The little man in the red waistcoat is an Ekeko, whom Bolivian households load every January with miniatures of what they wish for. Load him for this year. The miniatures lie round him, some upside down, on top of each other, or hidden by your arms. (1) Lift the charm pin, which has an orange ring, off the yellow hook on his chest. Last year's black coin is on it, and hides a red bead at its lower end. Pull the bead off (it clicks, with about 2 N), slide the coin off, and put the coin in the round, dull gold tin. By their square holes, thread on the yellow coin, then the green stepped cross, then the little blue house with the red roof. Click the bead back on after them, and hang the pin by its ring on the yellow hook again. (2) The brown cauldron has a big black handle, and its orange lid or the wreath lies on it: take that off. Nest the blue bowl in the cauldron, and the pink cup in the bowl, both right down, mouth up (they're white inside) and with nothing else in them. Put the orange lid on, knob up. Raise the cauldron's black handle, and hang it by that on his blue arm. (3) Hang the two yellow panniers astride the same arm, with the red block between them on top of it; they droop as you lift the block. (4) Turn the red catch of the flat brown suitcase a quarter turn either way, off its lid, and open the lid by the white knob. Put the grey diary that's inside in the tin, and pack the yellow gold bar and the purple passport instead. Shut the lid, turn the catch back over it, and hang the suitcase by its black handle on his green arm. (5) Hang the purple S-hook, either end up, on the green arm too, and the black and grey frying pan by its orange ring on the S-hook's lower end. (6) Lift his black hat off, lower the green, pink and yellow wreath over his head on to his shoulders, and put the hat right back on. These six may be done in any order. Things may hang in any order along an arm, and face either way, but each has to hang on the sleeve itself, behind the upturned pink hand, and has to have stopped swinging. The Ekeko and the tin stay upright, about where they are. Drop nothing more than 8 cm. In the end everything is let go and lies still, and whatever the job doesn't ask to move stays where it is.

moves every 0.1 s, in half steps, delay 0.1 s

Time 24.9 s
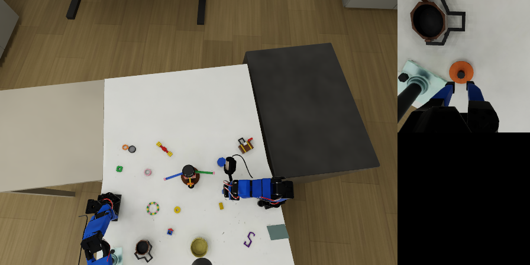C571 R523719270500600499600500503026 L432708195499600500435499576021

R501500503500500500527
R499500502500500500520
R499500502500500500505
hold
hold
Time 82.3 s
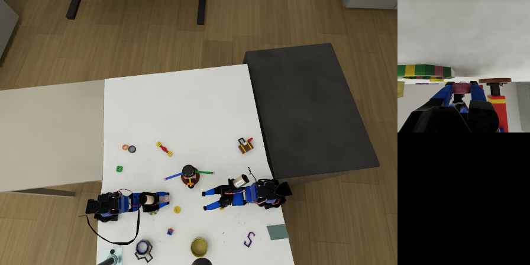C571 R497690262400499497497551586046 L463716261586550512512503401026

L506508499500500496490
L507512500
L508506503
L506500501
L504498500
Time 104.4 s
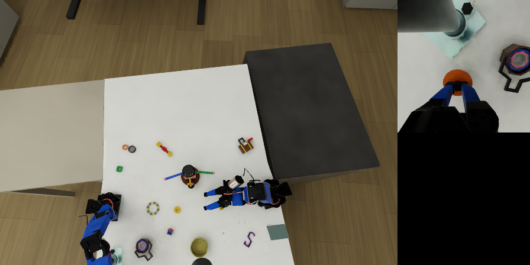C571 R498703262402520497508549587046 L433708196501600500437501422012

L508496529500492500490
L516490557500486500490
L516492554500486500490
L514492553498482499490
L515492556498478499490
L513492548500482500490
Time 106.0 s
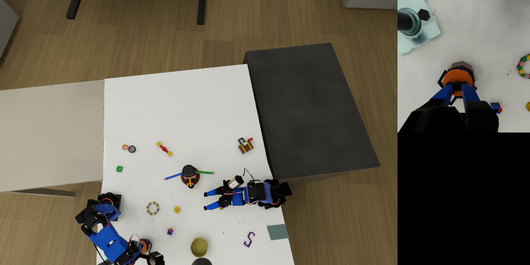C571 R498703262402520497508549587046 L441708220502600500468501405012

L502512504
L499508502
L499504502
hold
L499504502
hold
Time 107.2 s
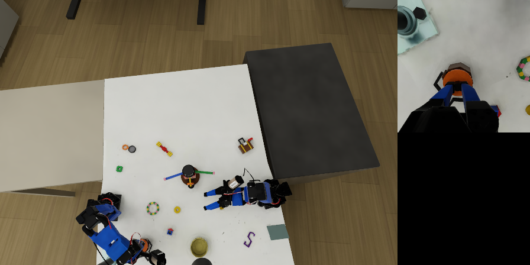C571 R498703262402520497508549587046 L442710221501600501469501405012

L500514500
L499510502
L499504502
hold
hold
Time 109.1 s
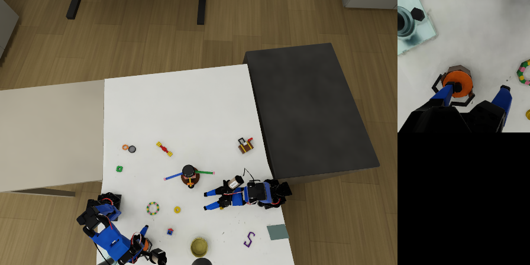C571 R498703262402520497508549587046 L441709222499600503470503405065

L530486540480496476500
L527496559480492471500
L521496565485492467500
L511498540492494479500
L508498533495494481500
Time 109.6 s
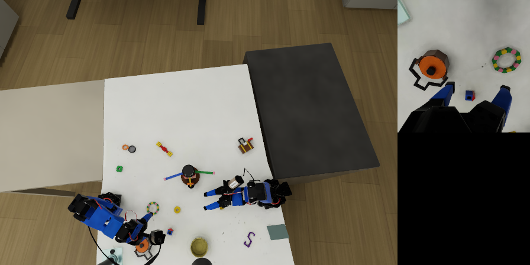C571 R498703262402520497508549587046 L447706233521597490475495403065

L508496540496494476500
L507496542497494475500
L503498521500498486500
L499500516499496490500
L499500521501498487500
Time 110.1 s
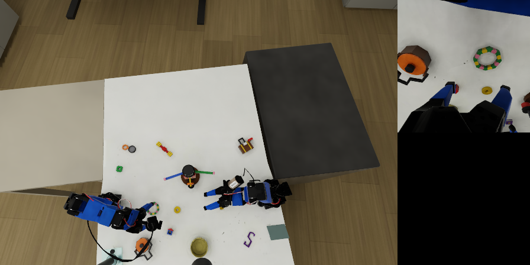C571 R498703262402520497508549587046 L448705241537592489479497402065

L499498521501498487500
L499498516502498489500
L499500513501498491500
L498502515503498492500
L498500515503498492500
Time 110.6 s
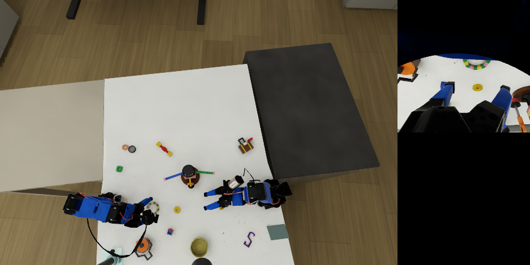C571 R498703262402520497508549587046 L448705246545589491482499402065

L499498513503498492500
L499500509
hold
hold
hold
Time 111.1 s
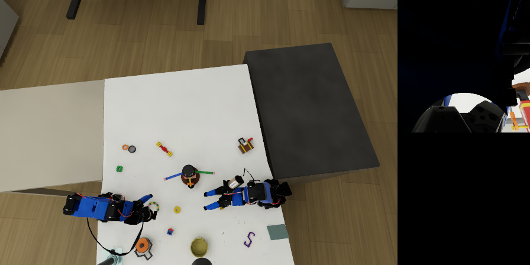C571 R498703262402520497508549587046 L448705248550587493484502401065

hold
L499510497
L499520497
L499520497
L500516496499502497500
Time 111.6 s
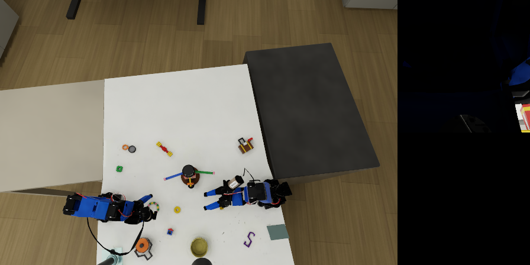C571 R498703262402520497508549587046 L448707248549587493483502401065

L502514497
L500514496
L500516496
L499514497502504501500
L498506496
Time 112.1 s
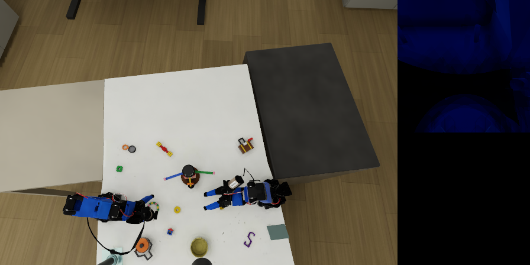C571 R498703262402520497508549587046 L448711248551586493483502401065

L499502497
hold
L500500496
hold
hold
hold
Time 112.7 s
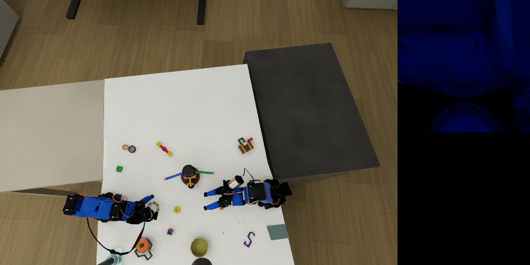C571 R498703262402520497508549587046 L448712248550586493482502402065

hold
L500512500500498500500
L497522501
L496524500498498503500
L497516501
L497514501
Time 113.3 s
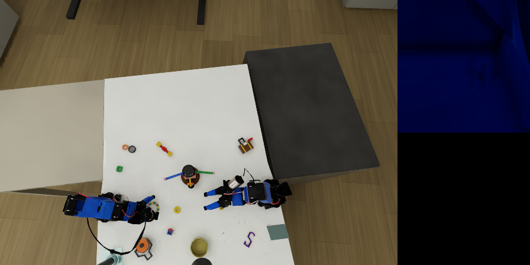C571 R498703262402520497508549587046 L448715248550586492482502402065

L497514501
L497514501
L497514501
L497514501
L497508501
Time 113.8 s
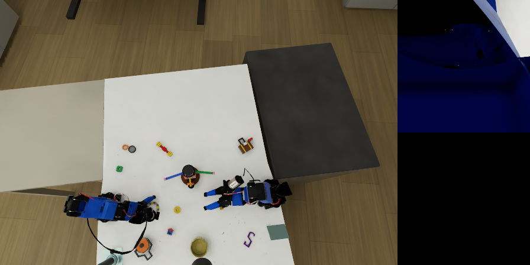C571 R498703262402520497508549587046 L448718248551586492482502402065

hold
hold
hold
L498502499500498500495
L498500499500498500495
L500500500500498500489
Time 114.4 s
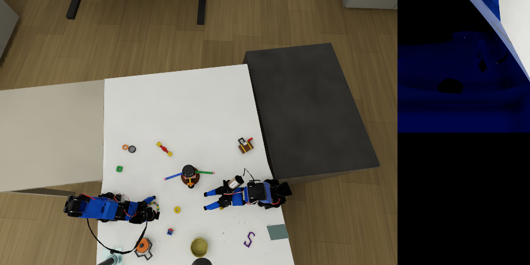C571 R498703262402520497508549587046 L448719248550586492482501402062

L499500502500500500489
L500500500500500500489
L500500500500500500489
L500500500500500500489
L502500501500500500489
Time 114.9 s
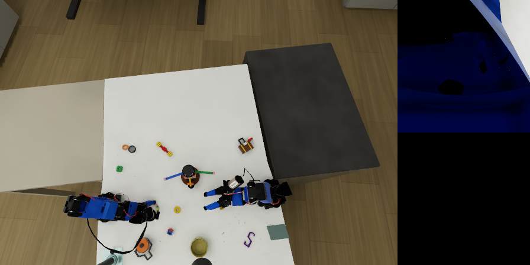C571 R498703262402520497508549587046 L448719248550586492483501402047

L500500500500500500495
L500500500500500500495
L500500500500500500495
L500500500500500500505
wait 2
L500476500
L503452499
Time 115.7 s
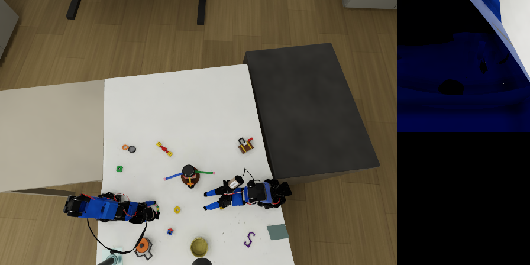C571 R498703262402520497508549587046 L447719248549587493483501402047

L510448499500500493500
L510456499498500492500
L504476500
L504490500
L503496499
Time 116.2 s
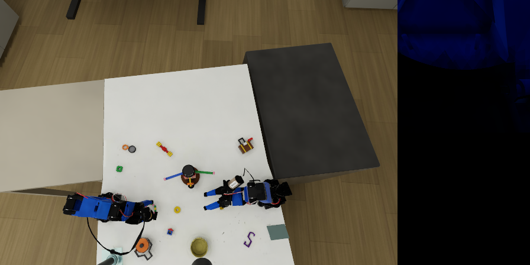C571 R498703262402520497508549587046 L447711248549587493483501402047

L503496499
L503496499
L503496499
L503496499
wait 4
R493466512507504493500
R484436523514506485500
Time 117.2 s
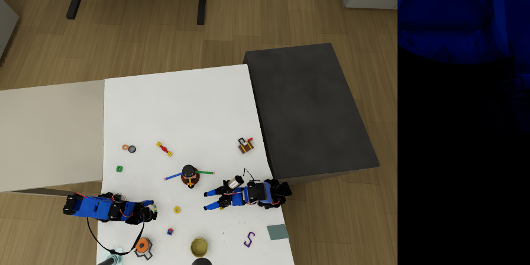C571 R497702262402521498509549587046 L448711248550586492483501402047

R493448519512506491500
R493448522516506486500
R494468517512504484500
R486442522514504490500
R484444533517506473500
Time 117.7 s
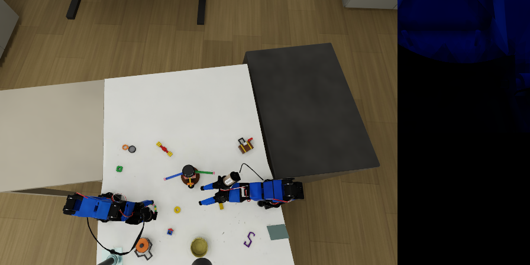C571 R495690267407535505519537591046 L448711248550586492483501402047

R477434537518506476500
R477446537517504473500
R476446542517502473500
R476456542516502475500
R481470535513500480500
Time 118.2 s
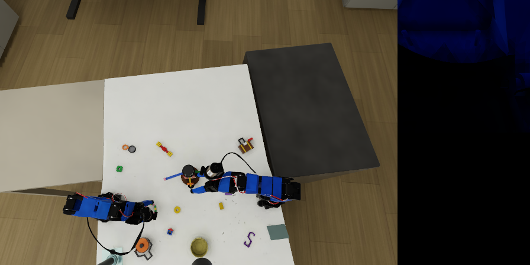C571 R488675278420558516530514594046 L448711248550586492483501402047

R485480528508500484500
R491488518505500492500
R492494516505500492500
R492500516503500488500
R492500516504500490500
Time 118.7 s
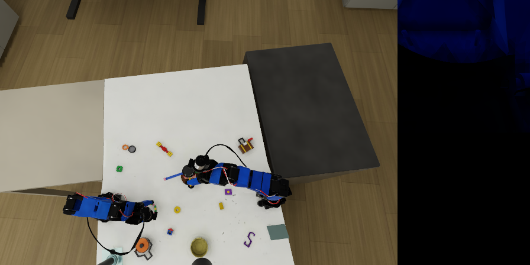C571 R485672283428567519532507595046 L448711248550586492483501402047

R493500515505498492500
R495500516504498490500
R494498513503498492500
R494498513504498493500
R496500510501498494500
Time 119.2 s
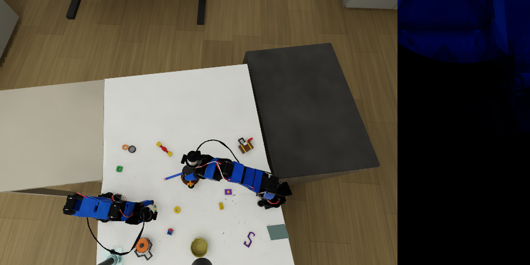C571 R483672286432571521531502595046 L448711248550586492483501402047

R499498506
hold
hold
hold
hold
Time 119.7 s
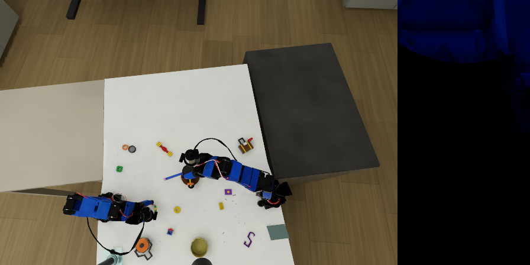C571 R483672287434572521531501595046 L448711248550586492483501402047

hold
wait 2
R499506494499498494500
R498512487497496489500
R497518489498496492500
R497520493
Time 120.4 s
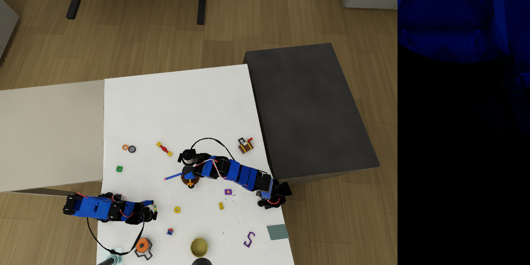C571 R483674287437575520531500595046 L448711248550586492483501402047

R498524496499498497500
R500520496
R499516494498500499500
R499508494
R499508494498498499500
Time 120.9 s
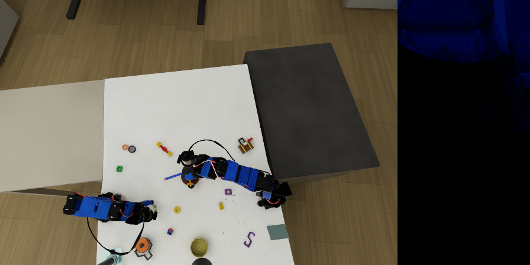C571 R483679287440577519531500595046 L448711248550586492483501402047

R499514494
R499514494498498499500
R499512494
R498506496
R498500496
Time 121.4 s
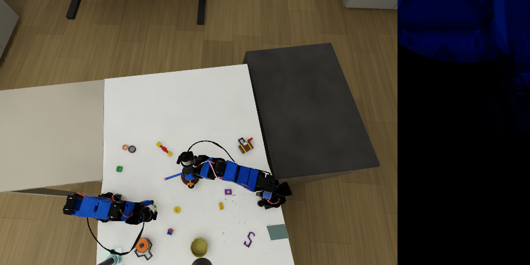C571 R483683287441578519531500595046 L448711248550586492483501402047

R499498494
R499498494
R498498496
R498496496
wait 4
R499502494498500499495
R496502491497500498495
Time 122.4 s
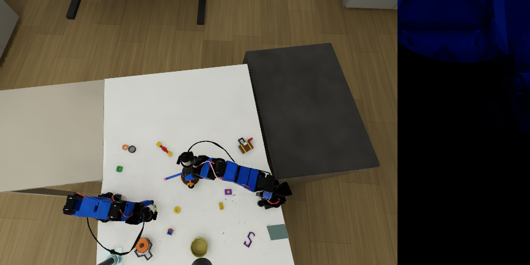C571 R482682286440578519530500595045 L448711248550586492483501402047

R497502493497500498489
R501502498498500499489
R500502500498500499489
R500502500498502499489
R500504500498502499495
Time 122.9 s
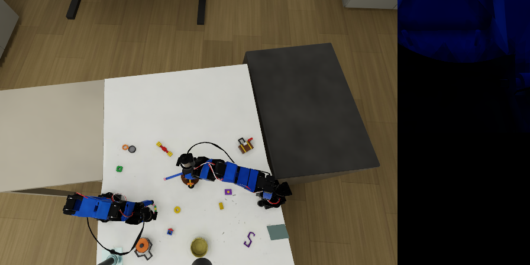C571 R482682286440578518529500596034 L448711248550586492483501402047

R500502500498500499495
R500490500500500500495
R500476500500500500505
R499470502
R497474501
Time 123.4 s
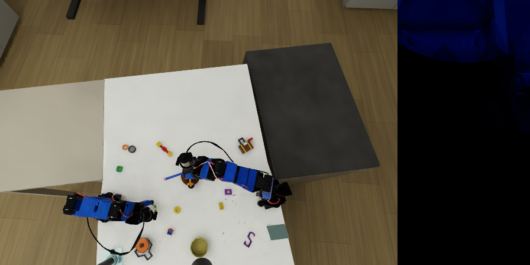C571 R482679286441579518529501596034 L448711248550586492483501402047

R499486502
R499494502
hold
hold
R528490496499502502500 L520478510501492498500
R554482493501504503500 L538456519500486496500
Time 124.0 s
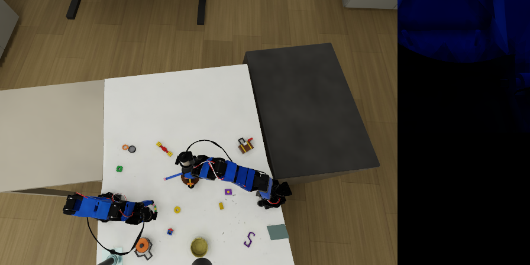C571 R483677285441579518529501596034 L449710248551586493483501401047

R555486494 L537458523502484497500
R555492492499504497500 L536458525502484497500
R560488488 L539454529500482496500
R557488488499502497500 L537456528500484496500
R558490486 L536458529501484498500
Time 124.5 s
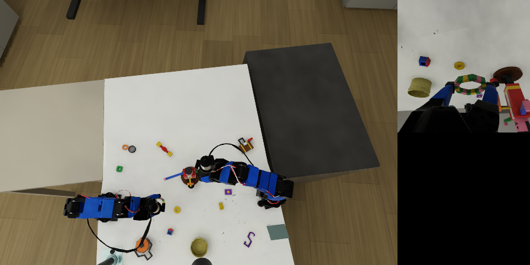C571 R497673281440578518529501596034 L459697254556583500497502400047

R561486486 L537456535501482498500
R557484488 L535456534500484496500
R531494496 L535462538500484496500
R508500503 L538464545502482497500
R502502504 L535468543502484497500
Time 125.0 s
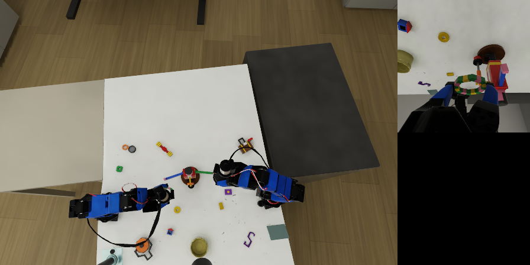C571 R509669278441579518529501596034 L469685262559580509512502401047

R502500504 L540482546502484497500
R502500504 L545492549502484497500
R502500504 L541498544501486498500
L523500528501492498500
L517504525500494500500
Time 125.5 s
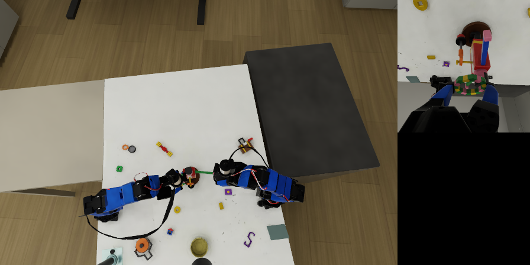C571 R509670278441579518530501595034 L479681273561577517524503403047

L523504528500492500500
L522508525500494500500
L515506521500496500500
L513504517500496500500
L509504515
